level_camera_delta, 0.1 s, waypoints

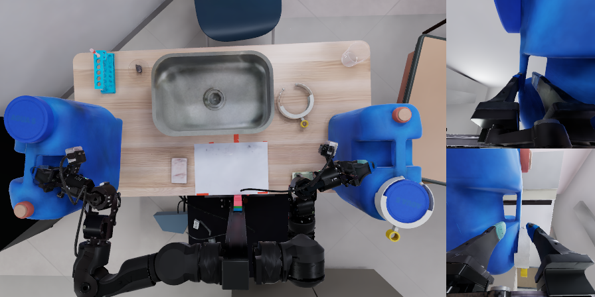R 368 841 -64, 94 5 33, 5 -100 -1, 38. L -532 770 -76, -93 4 35, 5 100 2, 16. Camera 1214, -4 100 -3, 100 4 0

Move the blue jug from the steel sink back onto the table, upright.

R499501501501499501499 L487549479496502504484
